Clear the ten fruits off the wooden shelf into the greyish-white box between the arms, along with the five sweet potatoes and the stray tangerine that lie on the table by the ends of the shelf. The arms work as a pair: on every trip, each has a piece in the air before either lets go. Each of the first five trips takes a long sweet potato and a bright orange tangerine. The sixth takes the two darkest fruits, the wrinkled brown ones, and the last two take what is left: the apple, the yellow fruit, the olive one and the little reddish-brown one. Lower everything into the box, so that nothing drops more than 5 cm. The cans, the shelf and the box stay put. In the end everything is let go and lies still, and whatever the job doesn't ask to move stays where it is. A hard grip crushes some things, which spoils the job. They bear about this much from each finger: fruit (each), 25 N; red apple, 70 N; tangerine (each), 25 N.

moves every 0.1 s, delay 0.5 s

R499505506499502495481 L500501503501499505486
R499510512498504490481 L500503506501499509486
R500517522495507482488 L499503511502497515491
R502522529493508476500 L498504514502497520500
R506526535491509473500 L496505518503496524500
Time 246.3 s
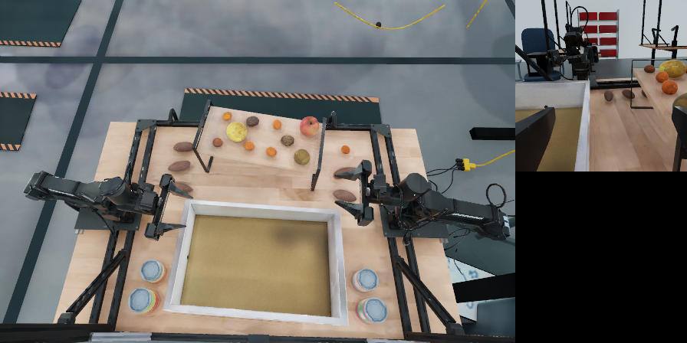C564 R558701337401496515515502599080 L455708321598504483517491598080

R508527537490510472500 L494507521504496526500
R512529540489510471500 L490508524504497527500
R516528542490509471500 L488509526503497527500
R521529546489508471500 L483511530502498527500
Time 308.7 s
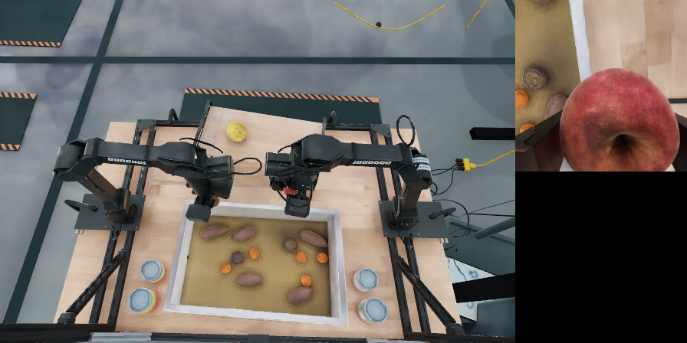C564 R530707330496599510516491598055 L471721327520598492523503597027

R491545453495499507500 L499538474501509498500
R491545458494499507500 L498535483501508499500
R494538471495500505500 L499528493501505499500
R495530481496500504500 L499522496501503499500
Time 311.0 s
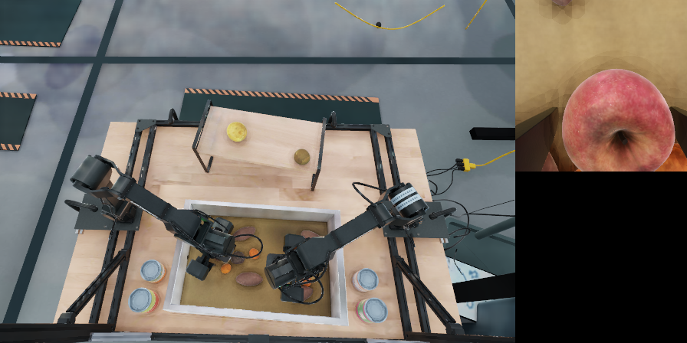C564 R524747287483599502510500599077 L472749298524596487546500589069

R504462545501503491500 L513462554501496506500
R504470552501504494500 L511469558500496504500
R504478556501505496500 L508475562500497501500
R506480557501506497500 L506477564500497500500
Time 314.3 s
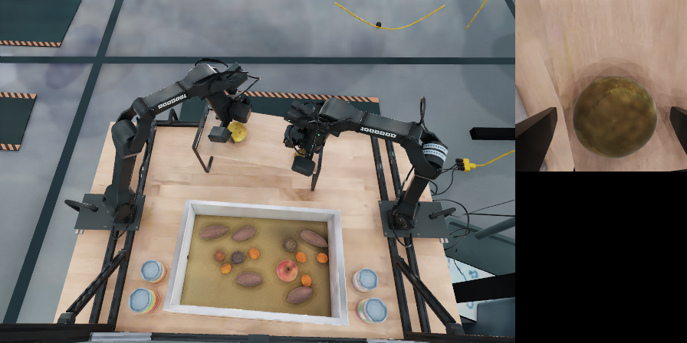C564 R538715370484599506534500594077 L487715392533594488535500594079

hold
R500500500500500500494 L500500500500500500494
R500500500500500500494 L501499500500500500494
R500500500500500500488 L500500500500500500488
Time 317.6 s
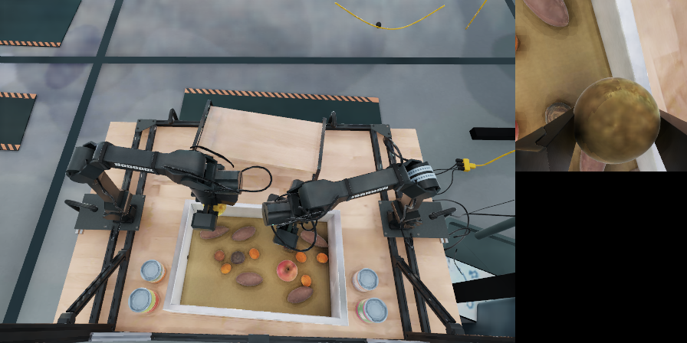C564 R523722321482596522535485593046 L471715324511599503511496599059

R492526488494499497500 L491538463496500498500
R494520492496499498500 L492532476497500499500
R496517495 L494526482497501499500
R498513497 L497519490
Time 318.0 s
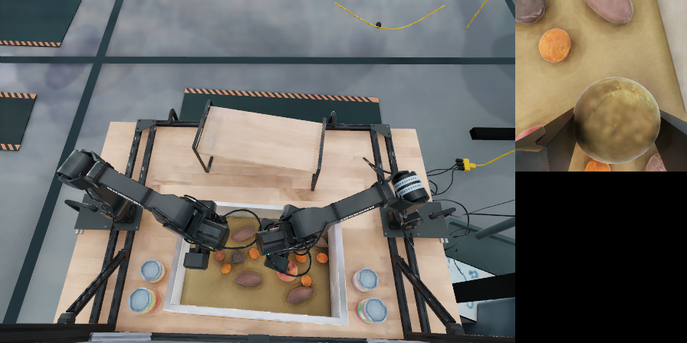C564 R516737306480597513536495593046 L465732300518598503509496599059

R499511499 L498514494
R499508500 L499511497
R500506500499500499500 L500509499
R500503499 L501504500
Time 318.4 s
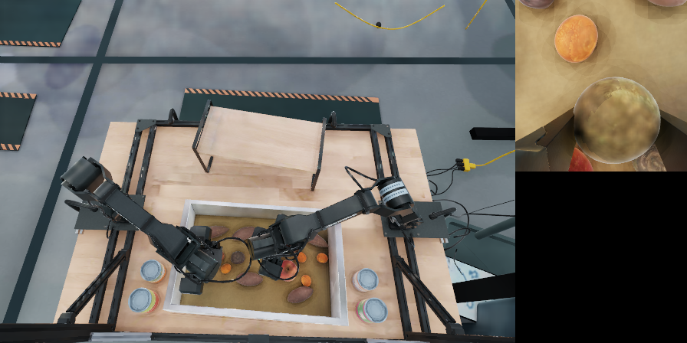C564 R513746303483598507535499594046 L462745290520598499510500600059

hold
hold
hold
hold
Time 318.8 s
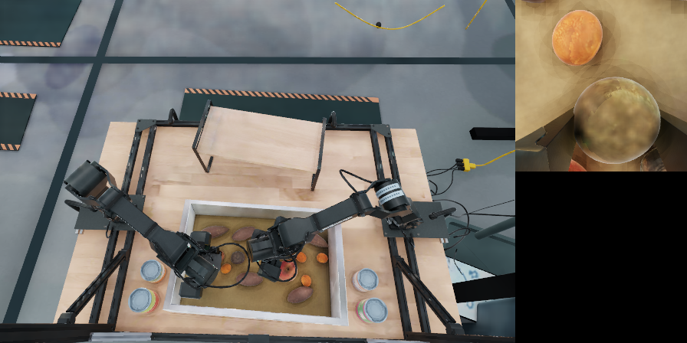C564 R513749302483598507535499594046 L461749288520598498510500599059

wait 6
R500500500500500500523 L500499499499500500522
R500499501500500500522 L499499500500500500522
R500490500500500500516 L499488500500500500515
R501481500 L500479500
R501466502501501497500 L503461501500500502500
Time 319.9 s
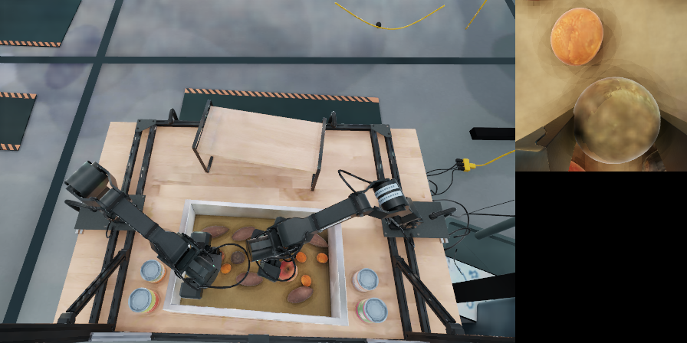C564 R513750302484599506535500594046 L461750288520598498510500599059

R502456504501501494500 L502450505502499505500
R506454505501501494500 L501447506502499505500
R510459506501500494500 L496453507503499505500
R516464503500499500500 L488465506501500501500
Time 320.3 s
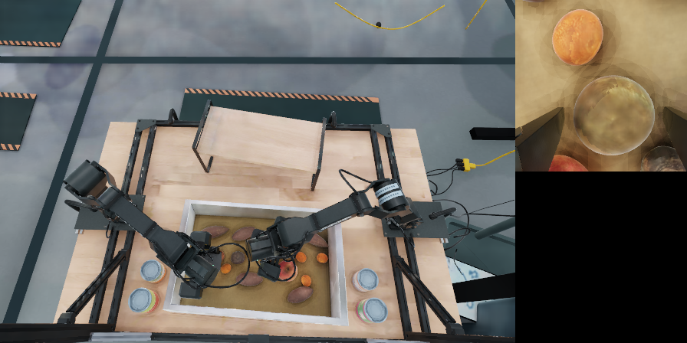C564 R513746302484599506535500594068 L462746288520598498510500599079

R522466502499499505500 L481474507499500497500
R521476502499499506500 L478484508497501495500
R517482502499499506500 L479486508496501494500
R509491501500499503500 L488493505498500497500
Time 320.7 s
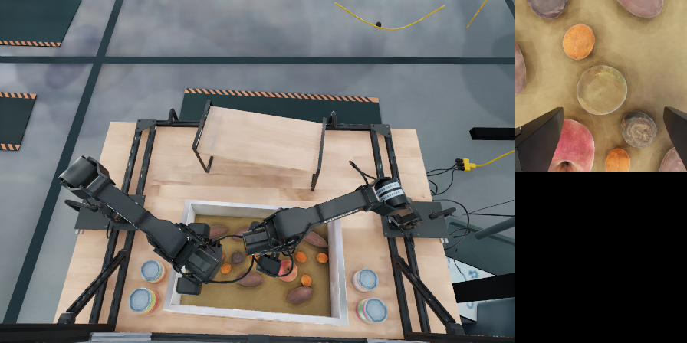C564 R514731304491599508536496593068 L462729290514599501509498600079

R503497500 L496498501
hold
hold
hold
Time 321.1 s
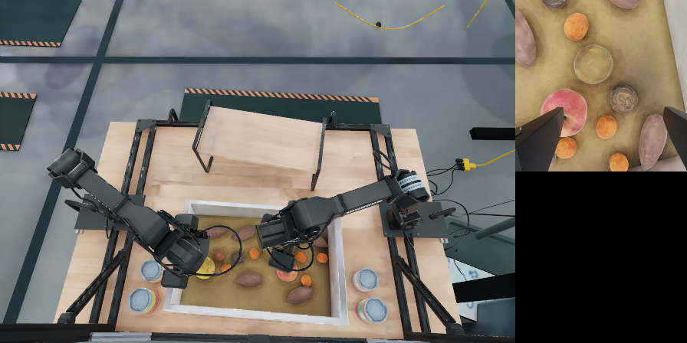C564 R522718305485599506534499594068 L454718293519598498510500600079

hold
hold
hold
hold
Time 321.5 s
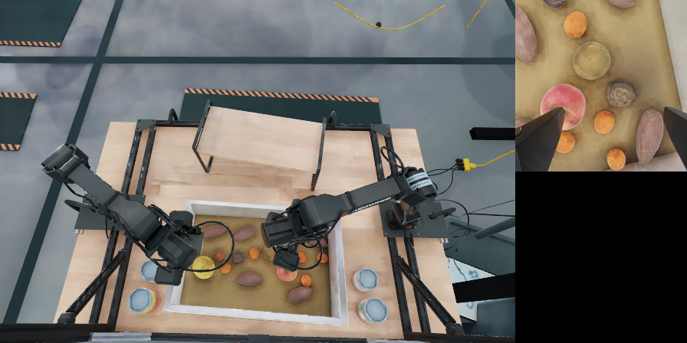C564 R523717305484598507534499594068 L453718293520598497510501600079

hold
hold
hold
hold
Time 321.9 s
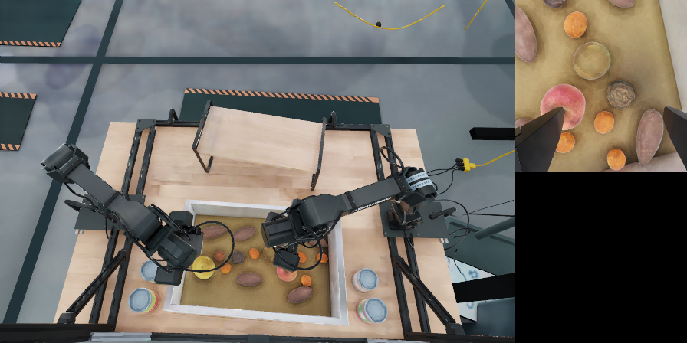C564 R523717305484598507534499594068 L453718293520598497509501600079

hold
hold
hold
hold
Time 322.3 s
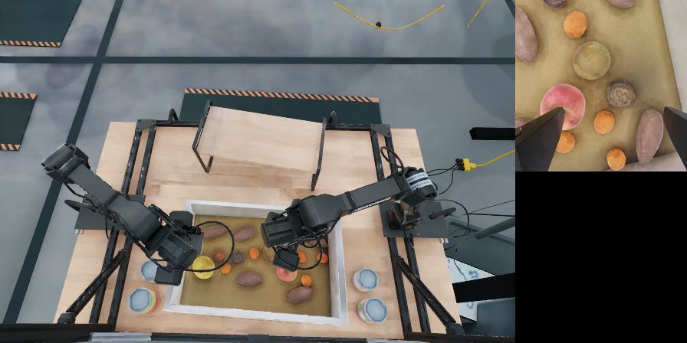C564 R523717305484598507534499594068 L453718293520598497509501600079

done
